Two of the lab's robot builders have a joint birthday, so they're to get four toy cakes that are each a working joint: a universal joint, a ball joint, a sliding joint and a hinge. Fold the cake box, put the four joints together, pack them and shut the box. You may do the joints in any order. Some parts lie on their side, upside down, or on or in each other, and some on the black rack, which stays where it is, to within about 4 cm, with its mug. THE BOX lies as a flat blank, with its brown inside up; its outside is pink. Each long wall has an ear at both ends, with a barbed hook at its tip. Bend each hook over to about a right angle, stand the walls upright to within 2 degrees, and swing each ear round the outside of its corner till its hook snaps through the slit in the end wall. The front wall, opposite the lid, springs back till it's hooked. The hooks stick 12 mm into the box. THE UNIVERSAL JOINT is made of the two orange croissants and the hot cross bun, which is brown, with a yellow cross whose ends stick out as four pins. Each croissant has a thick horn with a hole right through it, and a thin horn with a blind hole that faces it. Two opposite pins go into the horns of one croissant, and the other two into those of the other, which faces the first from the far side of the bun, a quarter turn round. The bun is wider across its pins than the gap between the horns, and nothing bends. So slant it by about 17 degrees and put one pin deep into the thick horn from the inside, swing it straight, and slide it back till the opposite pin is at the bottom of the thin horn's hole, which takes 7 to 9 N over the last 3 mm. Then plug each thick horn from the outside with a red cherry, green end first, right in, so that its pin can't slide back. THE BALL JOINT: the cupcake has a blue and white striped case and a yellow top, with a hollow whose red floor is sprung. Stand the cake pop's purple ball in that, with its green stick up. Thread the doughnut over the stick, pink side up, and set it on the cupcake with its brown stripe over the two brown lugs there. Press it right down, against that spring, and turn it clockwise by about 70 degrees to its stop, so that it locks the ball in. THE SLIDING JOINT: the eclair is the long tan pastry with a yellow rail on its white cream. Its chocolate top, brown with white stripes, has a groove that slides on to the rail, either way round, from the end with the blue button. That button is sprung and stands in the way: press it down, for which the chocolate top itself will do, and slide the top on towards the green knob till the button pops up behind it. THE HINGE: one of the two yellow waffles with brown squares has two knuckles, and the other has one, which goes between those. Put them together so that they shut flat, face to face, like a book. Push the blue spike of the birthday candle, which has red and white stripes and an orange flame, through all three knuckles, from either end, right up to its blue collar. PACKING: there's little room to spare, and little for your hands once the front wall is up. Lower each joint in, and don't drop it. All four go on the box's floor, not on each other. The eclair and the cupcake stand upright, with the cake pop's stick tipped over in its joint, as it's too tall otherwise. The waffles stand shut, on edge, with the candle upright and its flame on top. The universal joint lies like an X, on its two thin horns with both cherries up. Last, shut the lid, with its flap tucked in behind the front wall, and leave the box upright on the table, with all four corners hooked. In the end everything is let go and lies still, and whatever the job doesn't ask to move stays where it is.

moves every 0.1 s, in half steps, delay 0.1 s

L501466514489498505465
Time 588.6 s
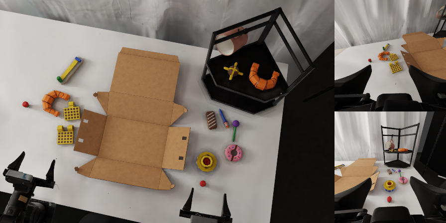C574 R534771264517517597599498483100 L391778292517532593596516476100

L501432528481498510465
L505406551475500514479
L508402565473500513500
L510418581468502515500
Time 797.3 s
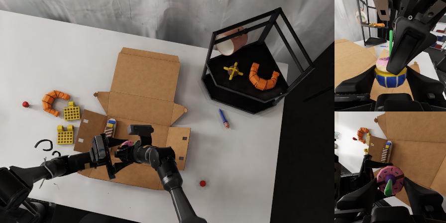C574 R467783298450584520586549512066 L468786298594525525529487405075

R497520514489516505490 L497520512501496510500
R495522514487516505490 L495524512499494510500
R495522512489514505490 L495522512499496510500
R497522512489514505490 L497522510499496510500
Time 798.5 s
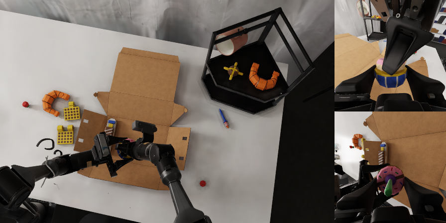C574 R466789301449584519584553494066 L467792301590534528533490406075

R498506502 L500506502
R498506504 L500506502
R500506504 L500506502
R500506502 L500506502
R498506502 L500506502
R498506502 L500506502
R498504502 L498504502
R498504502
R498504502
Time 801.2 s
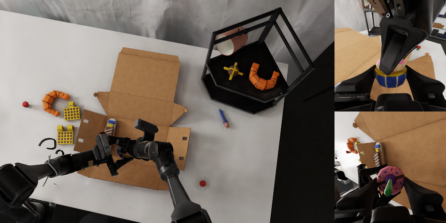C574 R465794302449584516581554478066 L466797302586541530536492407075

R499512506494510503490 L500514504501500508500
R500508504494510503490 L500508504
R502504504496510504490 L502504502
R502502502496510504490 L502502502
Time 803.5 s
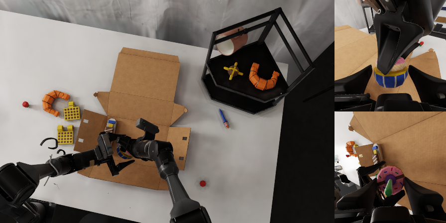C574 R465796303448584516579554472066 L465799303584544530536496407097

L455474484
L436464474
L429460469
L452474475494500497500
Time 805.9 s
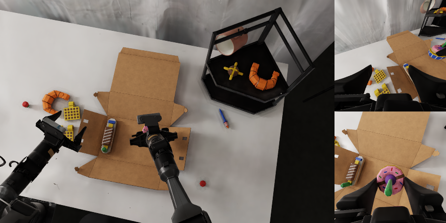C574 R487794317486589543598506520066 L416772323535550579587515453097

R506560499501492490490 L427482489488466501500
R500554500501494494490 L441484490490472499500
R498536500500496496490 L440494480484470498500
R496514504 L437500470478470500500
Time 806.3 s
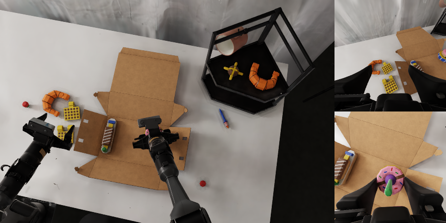C574 R488802316488590542598502522066 L407771321522557579593514465097

R495502506 L438508456470472501500
R496502504 L445516444464476499500
R496502504 L468512459474486497500
R496502504 L482512460476492496500
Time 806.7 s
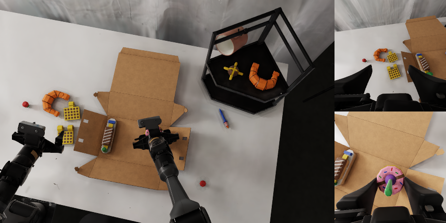C574 R488801316488590543598503522066 L397774313510572569596510475097

R496502504 L490510461478494496500
R496502504 L492510461478496496500
R496502504 L493504473484496496500
R496502502 L496502478488498497500
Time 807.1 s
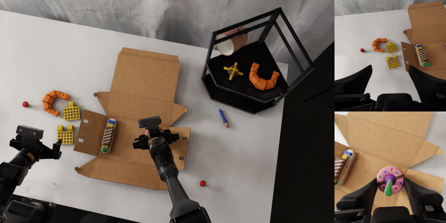C574 R488802316488590543597502523066 L396777307510580559597506475097

L500500480490498495500
L500500482490498495500
L502498484490498495500
L502498484492500495500
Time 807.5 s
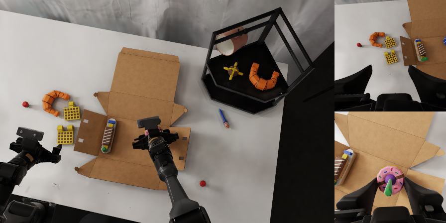C574 R488802316488590543597502523066 L397778303512584553596503474097

L502498484492498495500
L499500486492498497500
L499498490
L498494496
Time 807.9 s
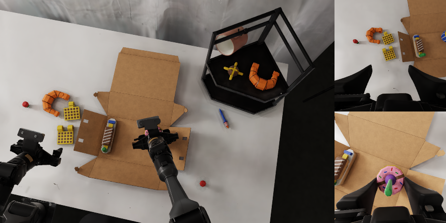C574 R488802316488589543597502523066 L397779301513587547596501472097

L498494500
L496492502
L496492504
L496492504
L498492504
L498492504504496496500
L498492504504496496500
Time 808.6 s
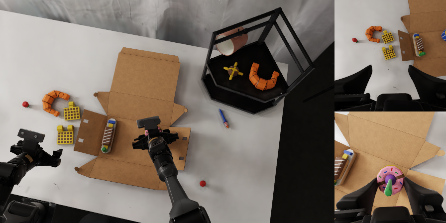C574 R488802316488590543597502523066 L397780300513587547596501472097

L498492504
L498492504
L498492504502496498500
L498494502
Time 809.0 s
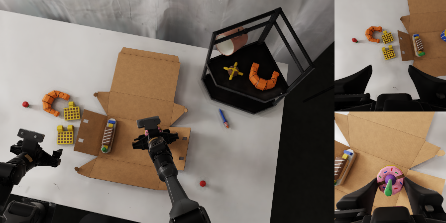C574 R488802316488590543597502523066 L397779300514587547596500472097

L498494502
hold
hold
hold
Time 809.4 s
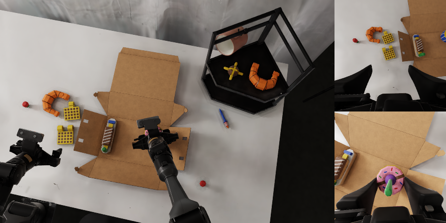C574 R488802316488590543597502523066 L397779301513587548596500472097

hold
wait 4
R500510500
R502518500498498500490
R502524498
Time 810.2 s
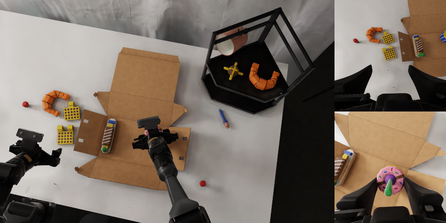C574 R487803317488589543597502523066 L397779301513587548596500473097

R502524496
R503520494
R502518496
R502518496
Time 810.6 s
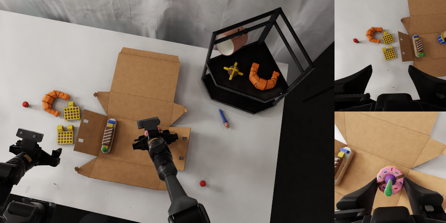C574 R487806316488590543597502524066 L397779301513587548596500473097

R502520498
R502514498
R502510498
R502506496
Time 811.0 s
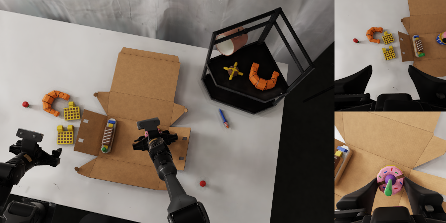C574 R487807317488589543597502524066 L397779301513587548596500473097

R504506496
R505506494
R505506494
R505506494
R505506494
R505506494
R504506496
R504504496
R504504496
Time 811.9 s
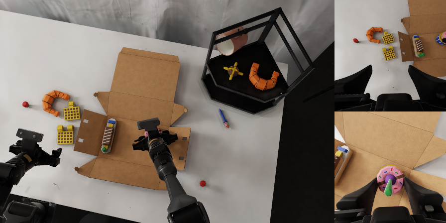C574 R487808317487589543597502524066 L397779301513587548596500473097

R504504496
R504504496496502498530
R504504496496502498530
R504504496496500498520
R502504496
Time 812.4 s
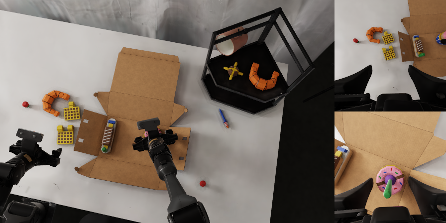C574 R487808317488589543597502524094 L397779301514587548596500473097

R502504496
R502504496
R502504496
R506478484
R509452473
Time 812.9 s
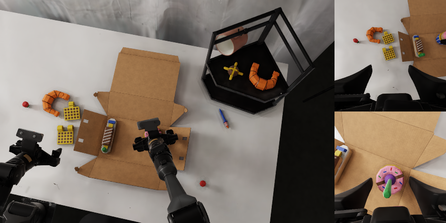C574 R488808316488590542597501524095 L397779301514587548596500473097

R505444448492498499500
R499448430486494499500
R496470435486494499500
R489472431476490496500
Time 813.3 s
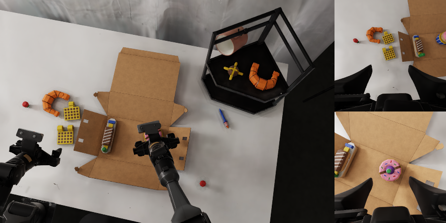C574 R488799308489592537597502526095 L397779301514587548596500473097

R485464426467488493500
R485440464469494493500
R487420509474502495500
R499418556486512495460
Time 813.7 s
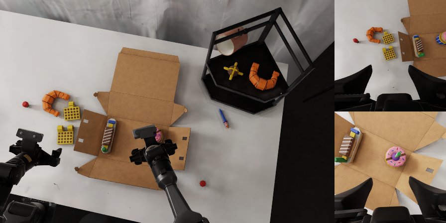C574 R486791302491597522596502529095 L397779301514587548596500473097

R511430577490518495460
R516464560492516495460
R517492534494512495469
R513510515494508495482
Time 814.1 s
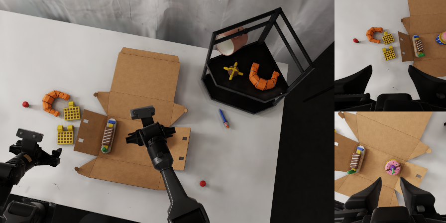C574 R486783313494598519597501522036 L397779301514587548596500473097

R509512513496506496494
R509510515498506498500
R511510515
R509506511
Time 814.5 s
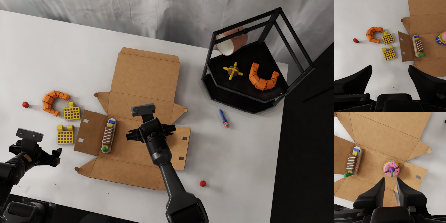C574 R487786315496598517598500521030 L397779301514587548596500473097

R507502509
R505498509
R505496507
R505496507
R503496506
R503496506
R503496506
R503496506
R503496506
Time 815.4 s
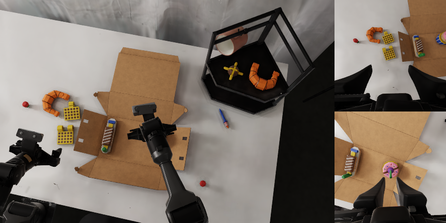C574 R487786315496598517598500520030 L397779301514587548596500473097

R504498504
R504500502
hold
hold
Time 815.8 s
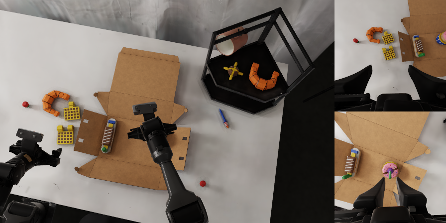C574 R487786316496598518598500519030 L397779301514587548596500473097

hold
R500510504
R499518506
R497524508502500498500
R499520506
R498520504
R496520502502498500500
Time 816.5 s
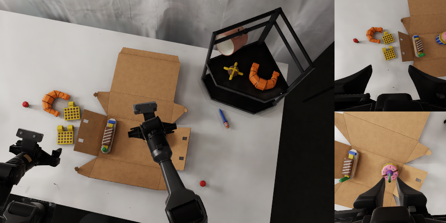C574 R487789317497598519598499519030 L397779301514587548596500473097

R496520502
R494522501
R494520501502496500500
R496514500
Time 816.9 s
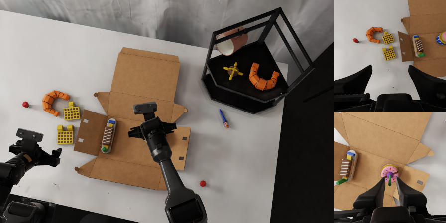C574 R487791318497598520598500519030 L397779301514587548596500473097

R496510498
R496506496
R496506496
R496506496
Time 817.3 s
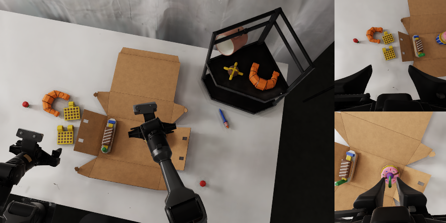C574 R487792318496598520598500519030 L397779301514587548596500473097

R496504496
R496504496
R496504496
R496504496
R496504496
R498504496
R498504498
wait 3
R498500498500500500470
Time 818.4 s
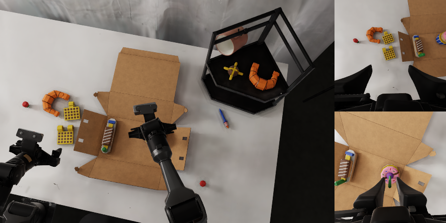C574 R487793318496598520598500519030 L397779301514587548596500473097

R498500498500500500470
R498500500500500500485
R500498500500500500494
R500498500500500500494
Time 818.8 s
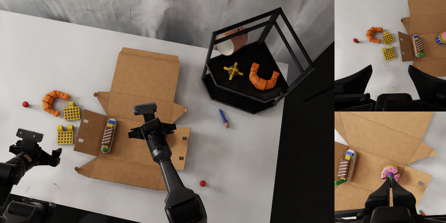C574 R487793318497598520598500519006 L397779301514587548596500473097

R500500500500500500494
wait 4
R496504496511500495494
R495510491523500488494
R493508487532502485494
R493506487536502485494
R495508487536504485494
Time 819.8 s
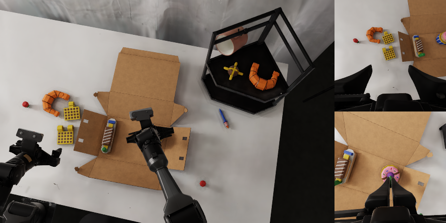C574 R486793316504594535597489520006 L397779301514587548596500473097

R495508487536504485494
R495510489534504485494
R495510489534504485494
R497512490536504485494
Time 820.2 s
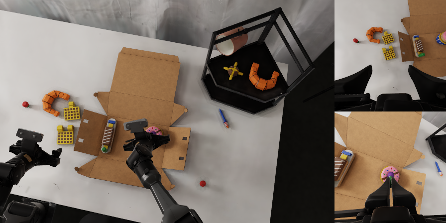C574 R485794314512584553596476517006 L397779301514587548596500473097

R497512490536504485494
R499512490535506487494
R499512490535506487494
R501510494525506490494
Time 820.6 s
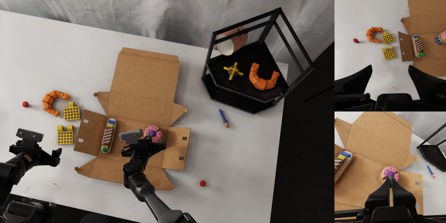C574 R484795312518570569593465510006 L397779301514587548596500473097

R501510494523504490494
R501512492525504488494
R503512492521506490494
R503508492525506488494
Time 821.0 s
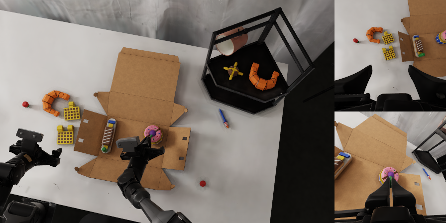C574 R483796311523559578591459505006 L397779301514587548596500473097

R501504492529504487494
R503502492523504490494
R504500496513504495494
R506500499506504499494
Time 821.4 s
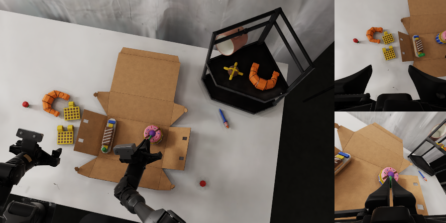C574 R482796310525549583589454500006 L397779301514587548596500473097

R508500501
R508500501
R508500501
R508500501
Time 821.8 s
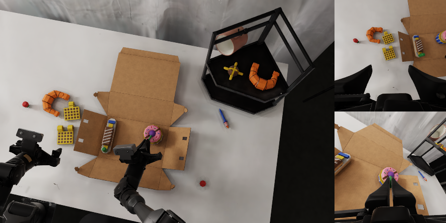C574 R482796310525549584589454500006 L397779301514587548596500473097

R508500501
R508500501
R508500501
R506500499
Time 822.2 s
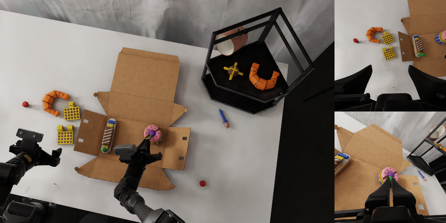C574 R482796310526548584589454499006 L397779301514587548596500473097

R506500499
R506500501
R506500501
R506500501
R506500499
R504500498
R504500498
R504500500
R506500501500502500520
R506500501500502500520
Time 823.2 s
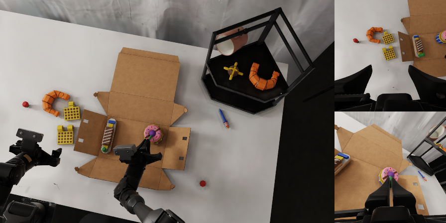C574 R482796310526548584589454499011 L397779301514587548596500473097

R504500498500502500514
R502496500
R502496500
R502496500
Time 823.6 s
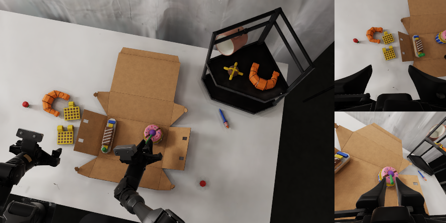C574 R483797310527548584588453499025 L397779301514587548596500473097

R502496500
R502494500
R502494500
R504494500
R504494502
R502494500
R502494500
R502494500
R502494500
R502494500
R502494500
R502496502
R502496502
R500496502
R500496502
R494484481 L505500529492492499495
R488474461 L510500559484484498495
R486470456 L510502565482480498493
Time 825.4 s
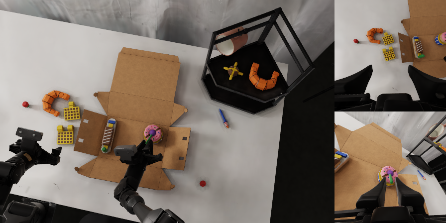C574 R482796308527548584589454497025 L398777305513587547597498477093

R492456457496498502500 L511514569480480500493
R502446462491498505500 L511524571478480502493
R505442464489498507500 L513526572480480502493
R531450473485504507500 L514534568480482502493
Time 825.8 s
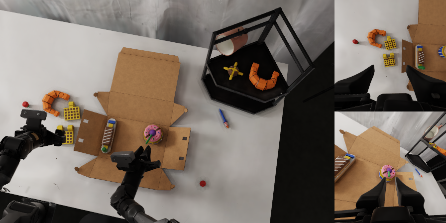C574 R482788301526551582590457498025 L400779317509592538599495489083

R556458481479510506500 L512540565482482502494
R572462487475514508500 L512546565480482504500
R553474493481510506500 L508536545485486505500
R549478489481506510500 L510540541485486505500
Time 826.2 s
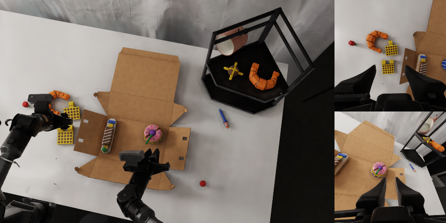C574 R492782298531560573591458496025 L402785328505595530600495500077

R554476485479504514500 L510548545485486505500
R566472482474506516500 L513556553483484506500
R567480470472502517500 L509568547485486507500
R564488460472498519500 L506574539487490505500
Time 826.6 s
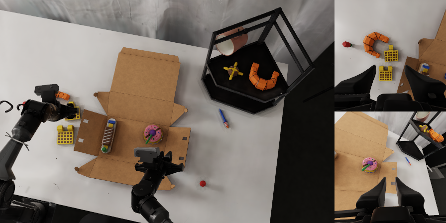C574 R504778294531572562593464495025 L404792336501597523599497510077

R552492461476494520500 L505572531491492505500
R545498450476490524500 L504548522496496504500
R537502445479486526500 L503524514
R525502454486486523500 L501508506
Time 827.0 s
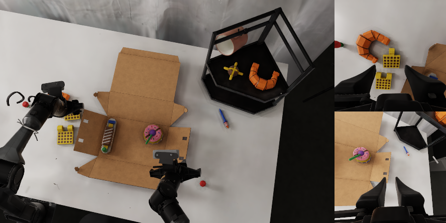C574 R514778285522584550597475500025 L404801340498598518599499514077

R512500459492484521500 L502506504
R505498466498484522500 L502506502
R503496472500484520500 L502506502
R500496478502486518500 L502506502
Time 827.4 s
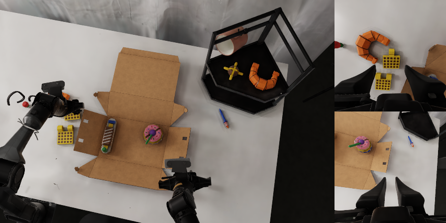C574 R518779277510589544599486507025 L404801340498598519599499514077

R495494485506488517500 L502506502
R493492489511488515500 L502506502
R493490493513490513500 L502506502
R494490495513490511500 L500506502
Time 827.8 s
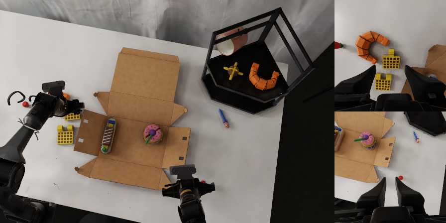C574 R518780273500590544599494511025 L404801340498598519599500513077

R494490497513490511500
R494490497513490511500
R494490501511492509500
R495488508512496505500
